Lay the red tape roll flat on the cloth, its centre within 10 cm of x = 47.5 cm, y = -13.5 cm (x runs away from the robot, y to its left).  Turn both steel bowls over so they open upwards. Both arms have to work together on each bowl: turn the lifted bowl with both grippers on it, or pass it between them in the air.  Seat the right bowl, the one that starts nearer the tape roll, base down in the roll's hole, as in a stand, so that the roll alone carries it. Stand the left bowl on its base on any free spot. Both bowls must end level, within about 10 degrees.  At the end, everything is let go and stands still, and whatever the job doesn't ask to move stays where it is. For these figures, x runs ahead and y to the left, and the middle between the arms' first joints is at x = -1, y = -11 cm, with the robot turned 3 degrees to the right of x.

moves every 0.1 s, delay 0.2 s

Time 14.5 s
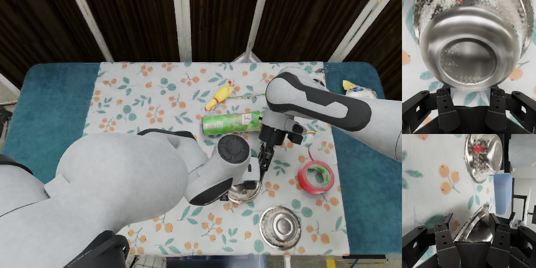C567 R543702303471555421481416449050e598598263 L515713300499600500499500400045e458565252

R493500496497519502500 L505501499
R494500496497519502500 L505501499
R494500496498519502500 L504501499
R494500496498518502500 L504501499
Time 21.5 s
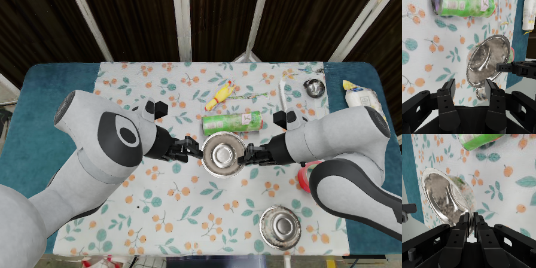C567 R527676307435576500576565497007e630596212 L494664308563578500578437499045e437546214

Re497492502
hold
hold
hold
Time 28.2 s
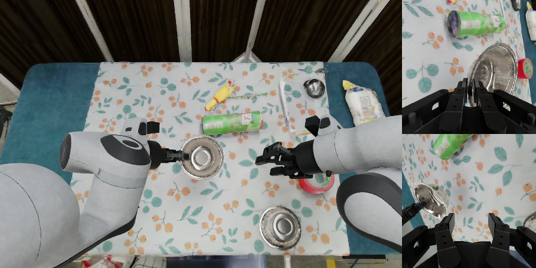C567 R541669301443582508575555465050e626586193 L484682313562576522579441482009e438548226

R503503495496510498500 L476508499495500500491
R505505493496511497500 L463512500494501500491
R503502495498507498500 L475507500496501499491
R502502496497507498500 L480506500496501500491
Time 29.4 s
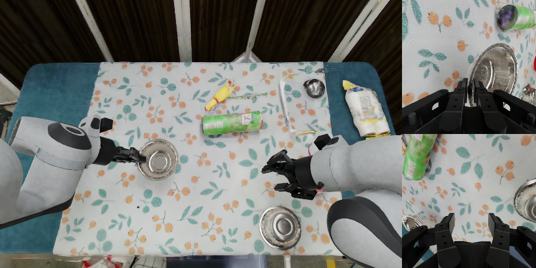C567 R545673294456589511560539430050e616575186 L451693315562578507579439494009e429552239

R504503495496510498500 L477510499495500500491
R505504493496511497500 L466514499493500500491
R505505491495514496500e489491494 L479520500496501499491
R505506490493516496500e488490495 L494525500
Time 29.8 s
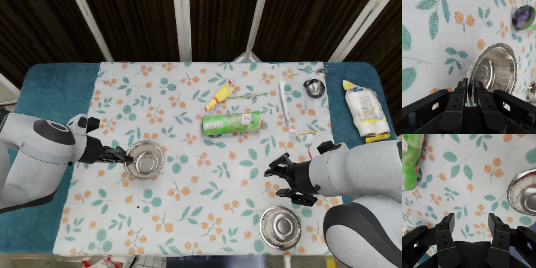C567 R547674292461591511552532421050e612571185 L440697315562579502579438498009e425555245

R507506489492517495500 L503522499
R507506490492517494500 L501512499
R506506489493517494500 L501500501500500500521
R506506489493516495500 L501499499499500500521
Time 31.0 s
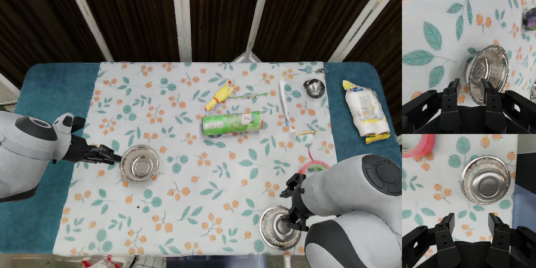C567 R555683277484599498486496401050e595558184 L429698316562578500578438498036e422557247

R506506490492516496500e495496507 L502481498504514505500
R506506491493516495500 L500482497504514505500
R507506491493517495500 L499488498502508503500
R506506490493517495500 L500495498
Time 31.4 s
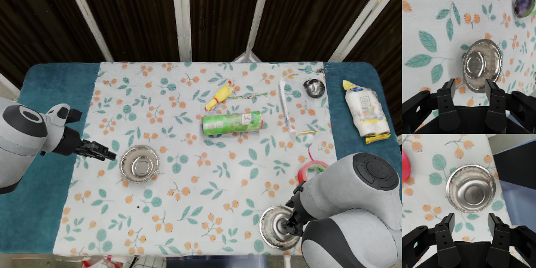C567 R557686273489599490464487408050e592556185 L428690316557582495580443483045e423554241

R506505491493515496500 L500502497
R505504493494512496500 L500501498
R503503496495510497500e499498507
R501501498498506498500e503501503
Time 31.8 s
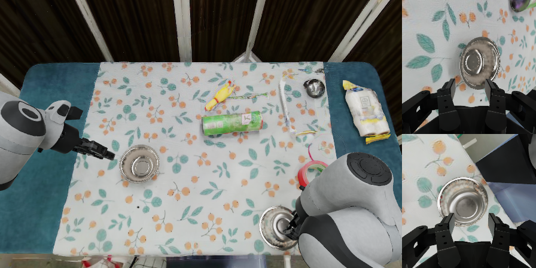C567 R561689268492598481440480422050e588554189 L428687315555583493580445476045e423552239

R502501498498505499500
R503501497497507498500
R503502495496508498500
R503503497497508497500
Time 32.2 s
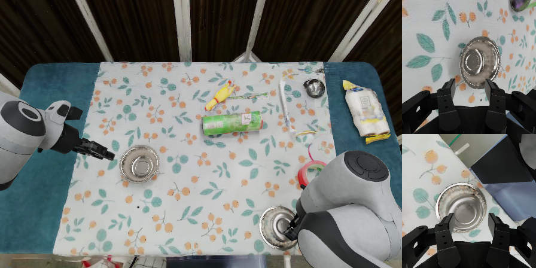C567 R562690266493597477432478430050e587553191 L428687315555583493580445476045e423552239

R502501498498505498500
hold
hold
R500499502
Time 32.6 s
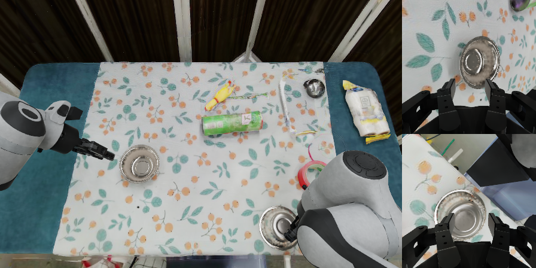C567 R563691264493596473426477437050e586552192 L428687315555583492580445476045e423552239

hold
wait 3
R508507490 L507500498502505502500
R516515480 L514500495503510503500
R522521473500501500500 L519500495504511504500
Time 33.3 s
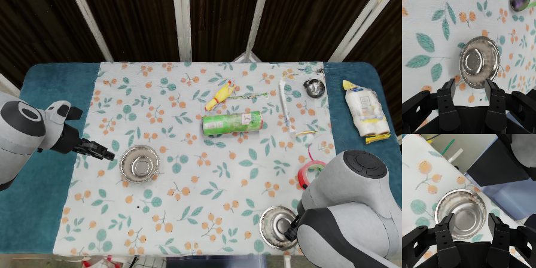C567 R563691264493596473426477437050e585552192 L428687315554584492580445475045e424552238

R514514484 L511501497503506503500
R508519493 L512501496503508504500
R506528496e489493540 L518501493505513505500
R505528494e489494539 L519500496504510504500
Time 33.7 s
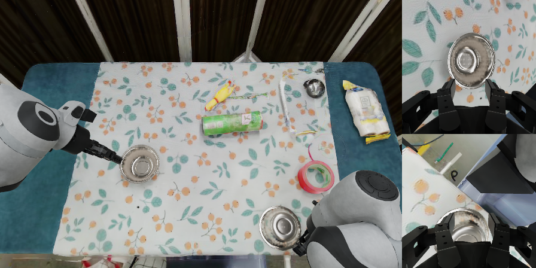C567 R569697256493596473425477438050e584552191 L434687313549586489578451462045e426551236

R499523501 L518500495504510504500
R495522506 L517501493505514505500
R490518515 L528500492506517507500
R482508524e469500537 L530500491507517506500
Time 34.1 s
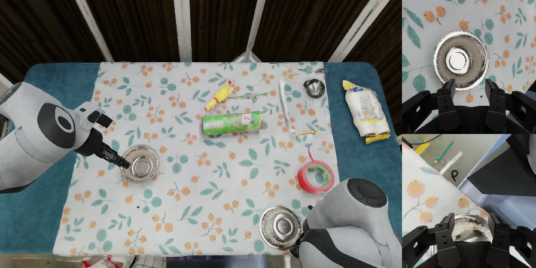C567 R570707254492596473425476438050e579550206 L441687310542590486572458445045e429550233

R475501530e497504522 L523500493506515506500
R475500532 L519500494505514505500
R478501525 L516500495504510504500
R480501522 L517501495504510504500
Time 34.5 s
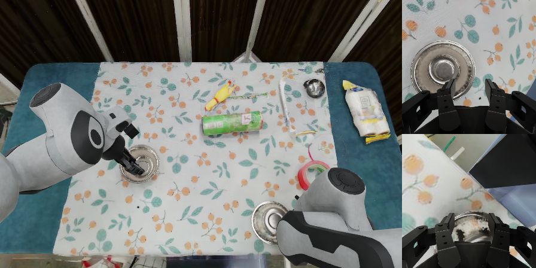C567 R563710263494596474425478437050e571550220 L452686307530594485560469426045e432549228

R483501521 L517501494505513505500
R483501520 L518500496504511504500
R482501521 L518499496504510504500
R482502522 L516500495504512504500
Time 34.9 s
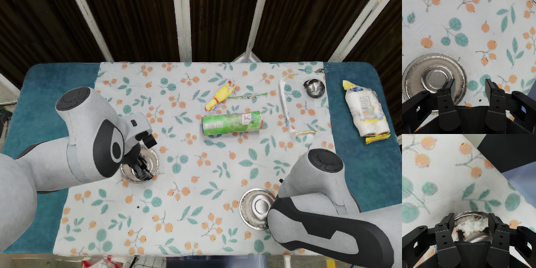C567 R554710273493596473425477438050e577553226 L460686304522597487547478415045e435548225

R482502520 L517500495504510504500
R484501518 L520500494505511504500
R488501517 L521500494506515505500
R489500513 L528500492506517506500
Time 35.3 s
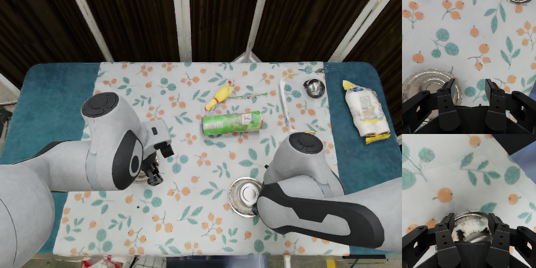C567 R547710282493596473425477438050e580557233 L467686302515598489534485407045e437548223

R495497506 L528500492506516506500
R503483500501499500516 L522500494506514506500
R503469500501498501516 L519500495505512505500
R503464499500497500514 L516500496504511504500
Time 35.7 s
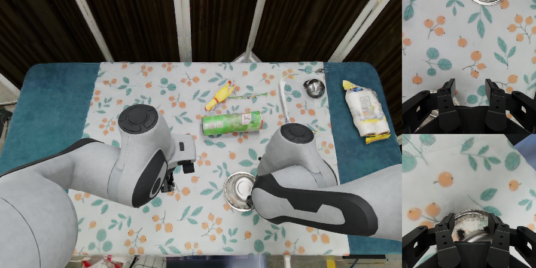C567 R543708286493596473425477438051e579558235 L478686299504600495511495401045e439547221

R503481505501490502505 L509500499502505502500
R504496512503484505500 L503501500
R507503516504483506500
R507502516503483506500
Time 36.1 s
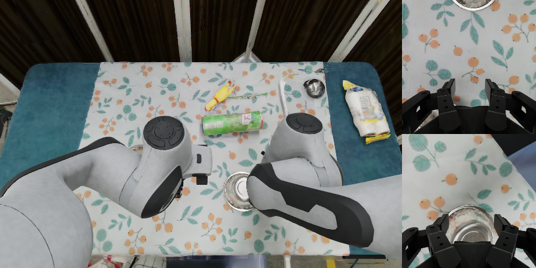C567 R544698288494597475433478429066e573552226 L483686297499600500500500400045e440547220

R506500516503482504500
R505501515503482504500
R507502516504482505500
R506502515504482505500
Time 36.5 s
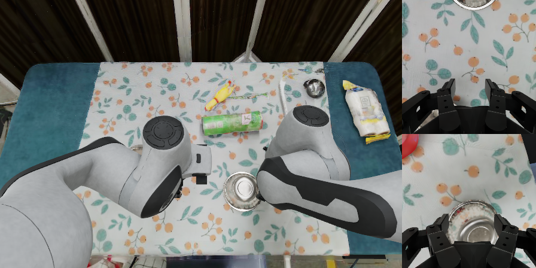C567 R547698295493597478456477413066e581555229 L483686297499600500500500400045e440547220

R505501514503484505500 L513509501
R505501512502486504500 L524518501
R504501510502489503500 L528522500
R505505510502489503500 L525521501
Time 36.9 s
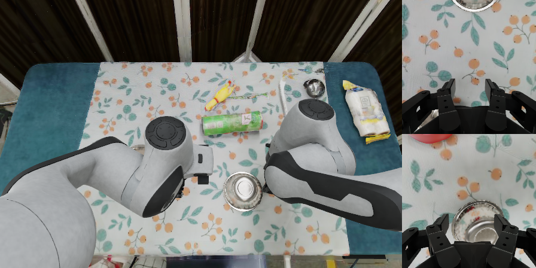C567 R548698300492598481478480404066e587558230 L484686297500600500500500400045e440548221

R504508510502488503500 L524519502
R504509510502490503500 L525519501
R503517505501495501500 L522518500
R501522500 L515515501
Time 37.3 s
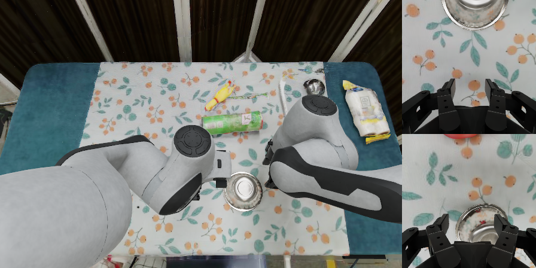C567 R550700305490598483498482402066e592562233 L496697297500600500499500400045e445552234

R499525500 L512514501
R500517502 L510511501
R502508502 L507508502
R500502500 L506507501
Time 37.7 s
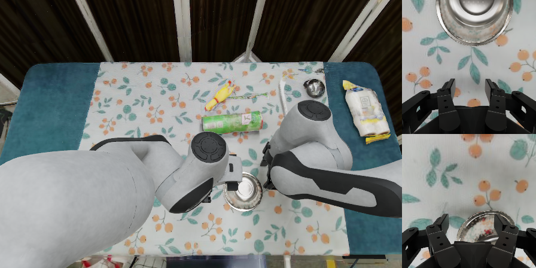C567 R550707305490598483501483402066e595566238 L503703297500600499500499400045e449556242

L506508500
L505507500
L504505501
L504505501
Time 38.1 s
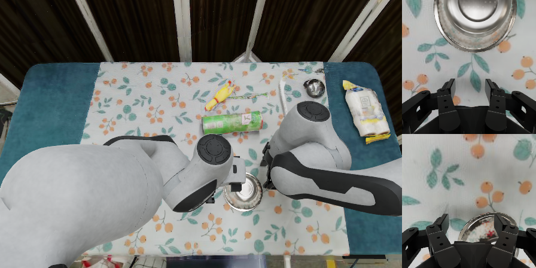C567 R550708306490598483501483402066e595567239 L505706297500600499500499400045e451558245

L505506501
L504504501
L502501501
hold
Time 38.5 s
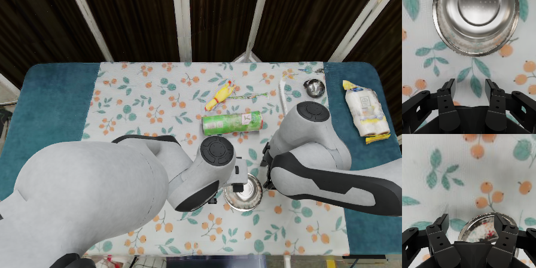C567 R550709306490598483501483402066e595567239 L507709297500600500500500400045e453559247

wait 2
L507502497
L514504495
R499502499 L519507493
R498504497 L518508495
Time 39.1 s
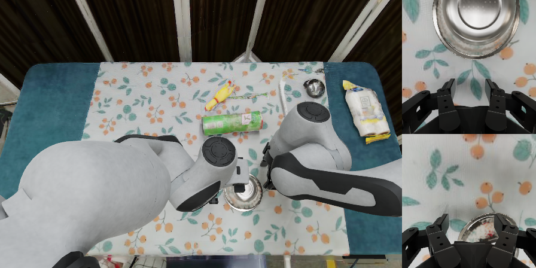C567 R550709306490598483501483401066e595567239 L508709297500600500500500400045e454560247

R497505495 L508507498
R497505496 L503505501
R497505497 L499505502
R496505497 L500505501
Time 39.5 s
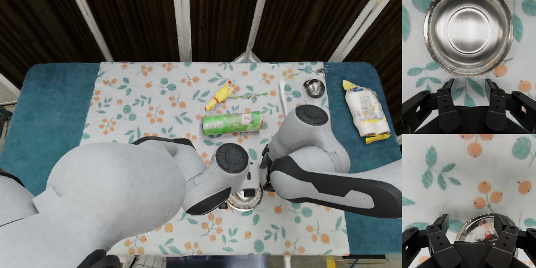C567 R550710304490598483501483401066e595568239 L514712294499600500500500400045e457562249

R493503498 L501504500
R491501500
R492500501
R492500501
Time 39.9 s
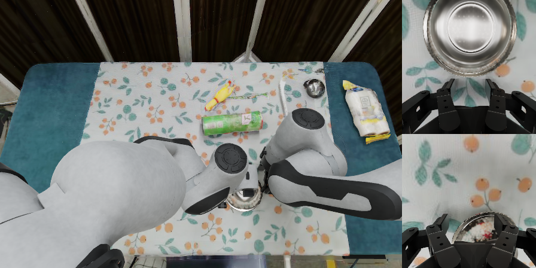C567 R548711303490598483501483401066e595568240 L514713295499600500500500400045e457563250

R493501501 L502501500
R493501501 L503501500
R491501501 L504501500
R489501501 L505501500
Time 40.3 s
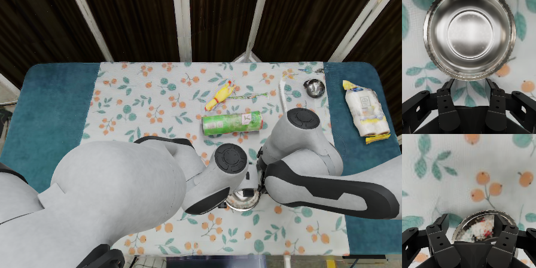C567 R546711303491598483501483401066e594568241 L514713295499600500500500400045e457563250

R489500501 L505501500
R489500501 L505501500
R490500501 L505501500
R490500501 L505501500
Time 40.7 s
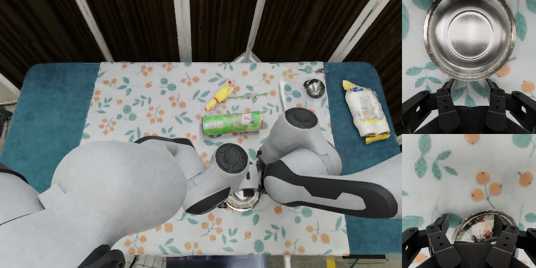C567 R546711303492598483501483402066e593568242 L514713295499600500500500400045e458563249

R490500501 L505501500
R490500501 L505501500
R490500501 L505501500
R490500501 L505501500
R488496500493500502500 L505501500
R486491500485499501500 L505501500
R487491503488499501500e508515513 L505501500e501501501
R487493504488500500500 L505501500
R489499499493501501500e507514510 L505501500e501501501
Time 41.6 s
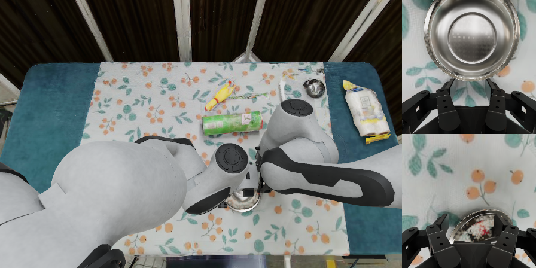C567 R545709302493595471502471404066e594570244 L514713295499600500500500400045e458563250

R489500501496500501500e510514508 L505501499e501501501
R489498502493501500500 L505501499
R487496498485503499500 L505501499
R487495501480504498500 L505501499
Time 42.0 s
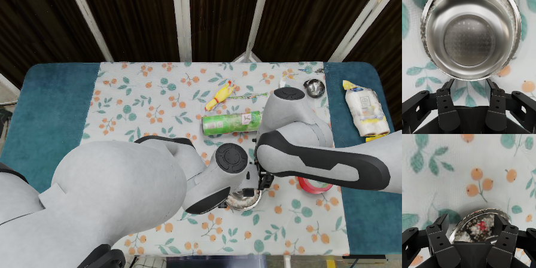C567 R544708302495592462502462408066e596575248 L514713295499600500500500400045e458563250

R488496501482505498500 L505501499
R489498499483506498500 L505501499
R489499497483508501500 L505501499
R488499498482509503500 L505501499
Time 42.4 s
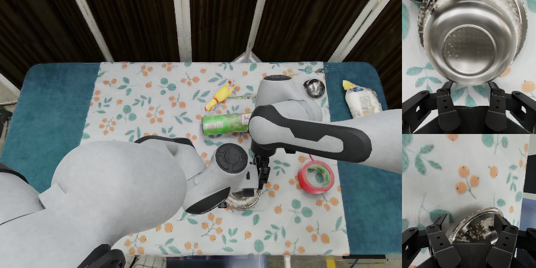C567 R543706301497580440495440420066e595583256 L514713295499600500500500400045e458563250

R489498498484511504495 L505501499
R490499498485512504495 L505501499
R491496497489515504485 L505501499
R491494497492517504489 L505501499
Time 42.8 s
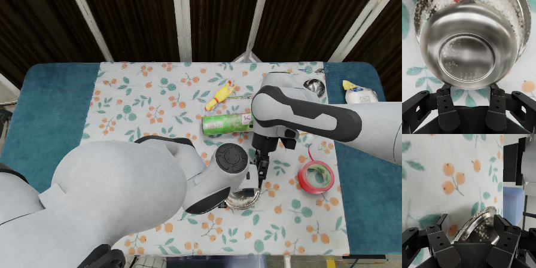C567 R542705299486563424487423438064e595592262 L514713295499600500500500400045e458563250

R492493497494519504483 L505501499
R491494497495519503492 L505501499
R492496495496518503492 L505501499
R492498496497518503500 L504501499
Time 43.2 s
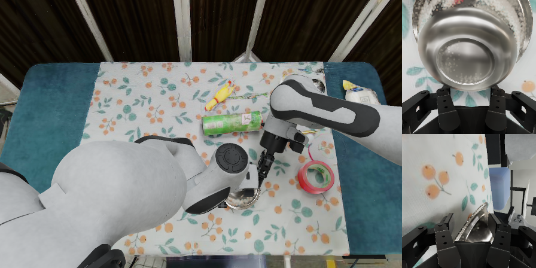C567 R542703298468554422478416450050e600595261 L514713295499600500500500400045e458563250

R492498496497519503500 L504501499
R493498497498520503500 L504501499
R494498497499519503500 L504501499
R494497497499519504500 L503501499
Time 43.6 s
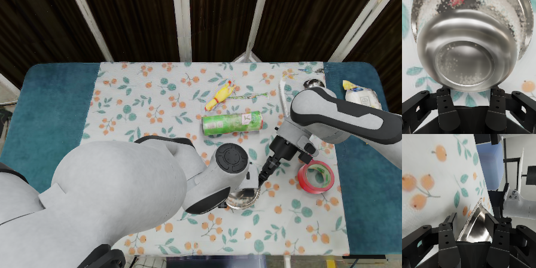C567 R541701296444548432469412464042e608593253 L514713295499600500500500400045e458563250

R494497496498518504495 L503501499
R494496496498519504495 L503501499
R493496496498519503495 L502501499
R492496497499519503500 L502501499
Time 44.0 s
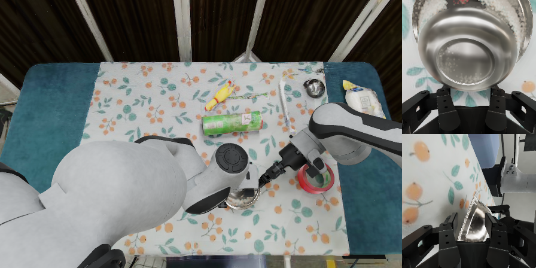C567 R541700295426543449464410476039e614591243 L514713295499600500500500400045e458563250

R491496499500518503500 L502501499
R491496501500518503500
R492497502500519503500
R493497502500519503500
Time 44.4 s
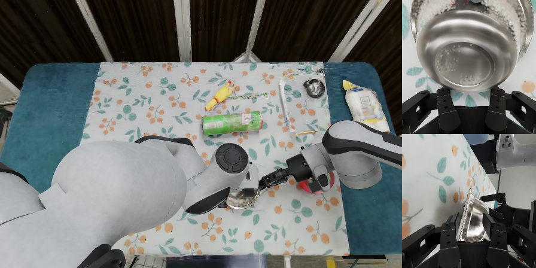C567 R539699294413540470462408488036e619588233 L514713295499600500500500400045e458563250

R493496502501519504500 L496497499
R493495502501518504500 L490493499
R490488502501511503495 L479485499
R488480501501503501495 L473480498
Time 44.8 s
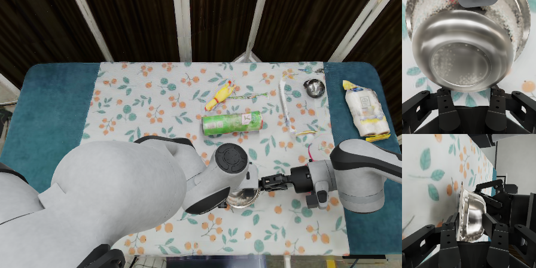C567 R537698295407536494464407499036e623587223 L513713295499600500500500400045e457562249

R485478504500499500492 L470479497
R486483503 L472481497
R491492501 L484488498
R493494500501501501494 L486489497
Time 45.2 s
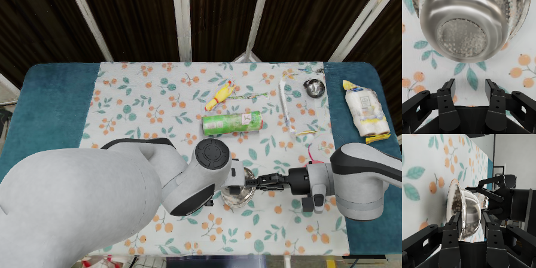C567 R533693295406535500465406500030e623585219 L504706295499600500500500400045e451557244

R492493501501501501494 L487490497
R489492501 L482488498
R492494502 L486490498
R492495502500500501479 L495496497
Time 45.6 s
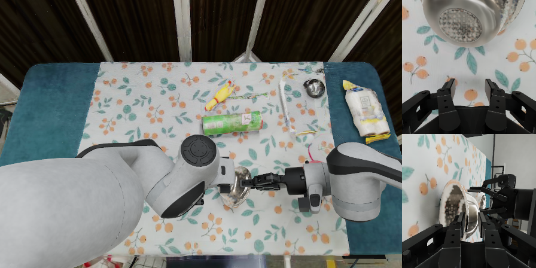C567 R529690295406535500465406500021e622584218 L496701295499600500500500400045e447554238

R491495502500500501479 L499499498
R490496502500500501482 L500499499
R494498502500501500490
R497501502501501499493
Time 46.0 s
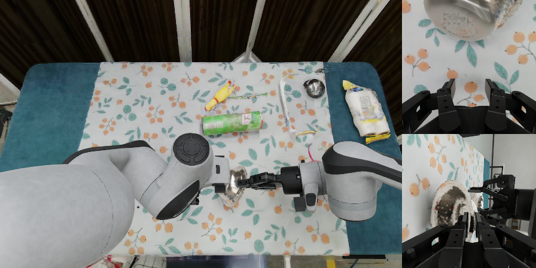C567 R526688295406534500466406500008e622584219 L494700295500600500500500400045e445552236

R494501501501501500493
R492500501501500500493
R494501502
R497501502
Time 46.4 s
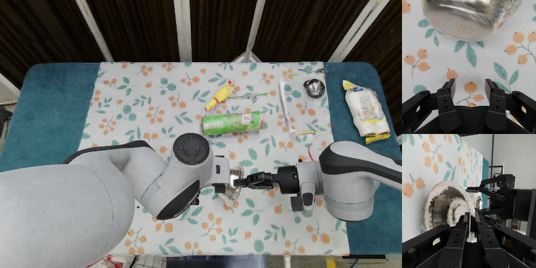C567 R524687295406534500466406500007e622584219 L494700295500600500500500400045e445552235

R499501502
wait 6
R501488508500501498493 L497493502498495498500
R504474514500501497493 L494486505496489496500
R504468515500500497493 L493484506496490496500
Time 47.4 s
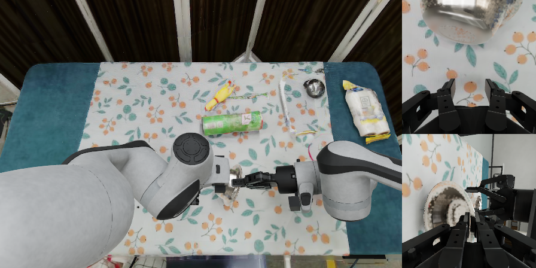C567 R523687295406535500465406500007e621583219 L494699295500600499501499400045e445552235

R504479510500499492493 L494483506496488495500
R503492509500500487493 L495481507494485494500
R502495509500500483493 L491477509494484493500
R501493509500499483493 L491476509494484494500
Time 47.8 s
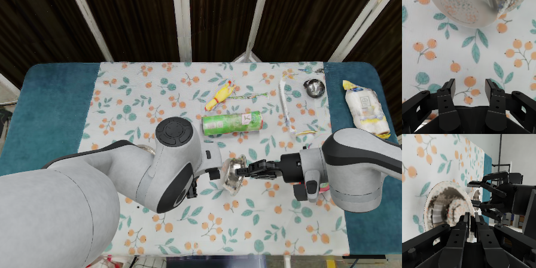C567 R525679301410544501456410500007e615574217 L491693297507600494519493402045e443550230

R504494509500500484493 L492479508494484494500
R504494509499500485493 L492478508494484494500
R504494509500500484493 L491477510494483494500
R503494509500499484493 L491477509494483494500
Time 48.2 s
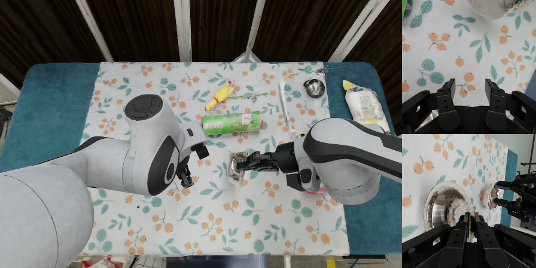C567 R526678305422563501437422500007e602563218 L488684300517598489539483409045e440548225

R502496505515483490493 L492478509494484494500
R500497501528466498493 L492478509494484494500
R501498499532461503493 L493480508494484494500
R502500498533460503493 L495482507494483494500
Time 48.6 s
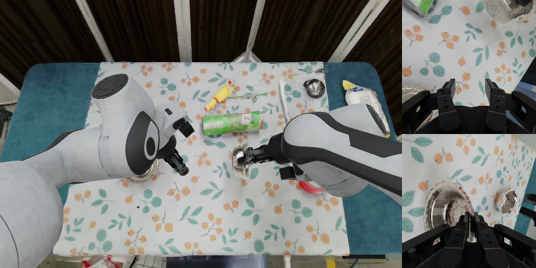C567 R527676308438578500424440476007e590556218 L484674305530594486560470426045e438547220

R499499500533460501493 L502489504494483494500
R499499500533461501493 L508494502494484494500
R501500500533461501493 L511497501494484494500
R501500499533461501493 L510498501494483494500
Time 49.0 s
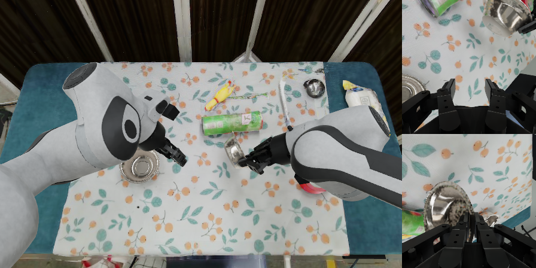C567 R527676308436577500453462420007e603563216 L482667307541590487572460443045e436547218

R500499499533460501493 L510498501494483494500
R500499500533460500493 L511499500495483494500
R501499500529464500493 L510498500495485495500
R502499500524470500493 L508499500496487496500
